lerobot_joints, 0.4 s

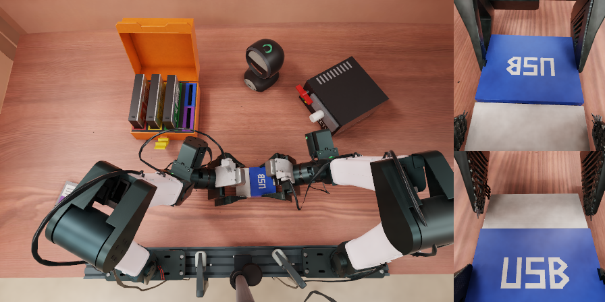R joints 11 102 31 -6 -56 -74, 216 -68 24, -3 84 -54, 100 3 -2, 82. L joints -27 103 27 21 48 45, 214 0 29, 1 -84 -54, -100 -2 1, 91. Camera 58 28 787, 31 1 -95, -1 -100 -2
{"right_j1.pos": 11.4, "right_j2.pos": 102.3, "right_j3.pos": 30.6, "right_j4.pos": -5.6, "right_j5.pos": -56.1, "right_j6.pos": -73.9, "right_grip.pos": 90, "left_j1.pos": -27.3, "left_j2.pos": 102.5, "left_j3.pos": 26.5, "left_j4.pos": 21.5, "left_j5.pos": 48.0, "left_j6.pos": 45.4, "left_grip.pos": 99}

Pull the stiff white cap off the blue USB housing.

{"right_j1.pos": 11.4, "right_j2.pos": 102.3, "right_j3.pos": 30.6, "right_j4.pos": -5.6, "right_j5.pos": -56.1, "right_j6.pos": -73.9, "right_grip.pos": 45, "left_j1.pos": -27.4, "left_j2.pos": 103.9, "left_j3.pos": 26.2, "left_j4.pos": 22.9, "left_j5.pos": 47.9, "left_j6.pos": 45.2, "left_grip.pos": 100}
